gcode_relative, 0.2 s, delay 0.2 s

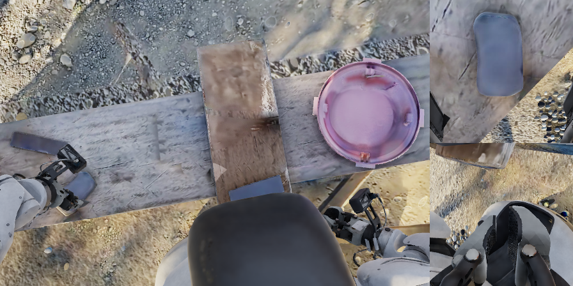R 133 -253 74, 50 69 -53, 35 -71 -61, 11. L 309 400 92, 16 -21 -96, -79 -62 1, 108. Camera 184 35 1247, 16 -2 -99, -15 -99 0

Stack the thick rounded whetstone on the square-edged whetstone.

T1 G91 G1 X0.0 Y0.0 Z0.0 A0.0 B0.0 C0.0 S10.4
T2 G91 G1 X-4.7 Y5.1 Z-22.9 A0.0 B0.3 C0.0 S108.4
